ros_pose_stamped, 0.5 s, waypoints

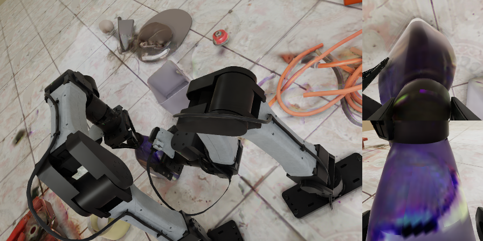R 280 167 107, 68 72 -13, 73 -69 1, 94. L 302 197 184, 1 1 -100, 100 -2 1, 48. Camera -225 -83 708, 67 18 -72, -29 -83 -48
right_pose: {position: {x: 0.2803, y: 0.1674, z: 0.1070}, orientation: {x: -0.689, y: -0.299, z: -0.608, w: 0.258}}
right_gripper: {position: 0.0943}
left_pose: {position: {x: 0.3018, y: 0.1966, z: 0.1841}, orientation: {x: 0.715, y: 0.699, z: 0.005, w: 0.000}}
left_gripper: {position: 0.0483}

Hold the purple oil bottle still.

right_pose: {position: {x: 0.2790, y: 0.1691, z: 0.1061}, orientation: {x: -0.688, y: -0.303, z: -0.605, w: 0.263}}
right_gripper: {position: 0.0524}
left_pose: {position: {x: 0.3021, y: 0.1962, z: 0.1808}, orientation: {x: 0.714, y: 0.700, z: 0.000, w: -0.002}}
left_gripper: {position: 0.0205}
